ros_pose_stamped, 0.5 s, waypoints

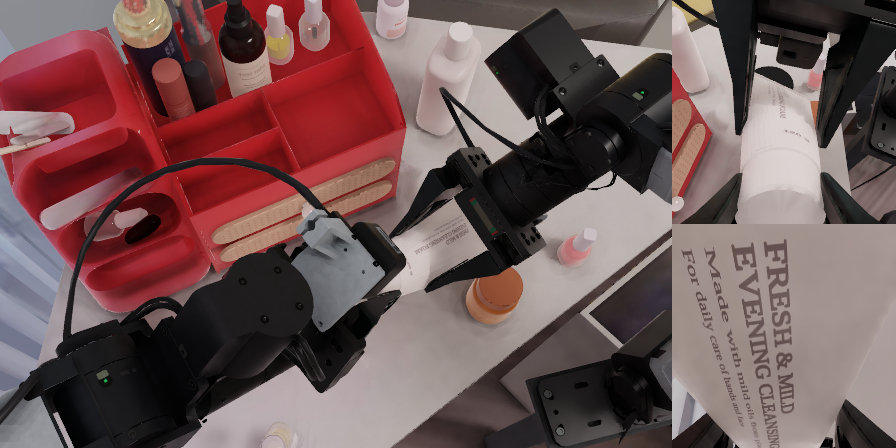R 146 -98 190, -18 79 -59, -94 -32 -14, 53. L 125 -45 214, 33 -77 -55, -91 -42 5, 37. Camera -39 24 829, 34 -8 -94, -23 -97 0
right_pose: {position: {x: 0.1462, y: -0.0976, z: 0.1903}, orientation: {x: -0.742, y: 0.494, z: 0.328, w: 0.312}}
right_gripper: {position: 0.0525}
left_pose: {position: {x: 0.1253, y: -0.0454, z: 0.2144}, orientation: {x: 0.748, y: -0.462, z: 0.390, w: 0.275}}
left_gripper: {position: 0.0372}

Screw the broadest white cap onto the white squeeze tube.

right_pose: {position: {x: 0.1488, y: -0.1010, z: 0.1846}, orientation: {x: -0.746, y: 0.499, z: 0.313, w: 0.309}}
right_gripper: {position: 0.0140}
left_pose: {position: {x: 0.1261, y: -0.0424, z: 0.2150}, orientation: {x: 0.751, y: -0.454, z: 0.395, w: 0.270}}
left_gripper: {position: 0.0000}
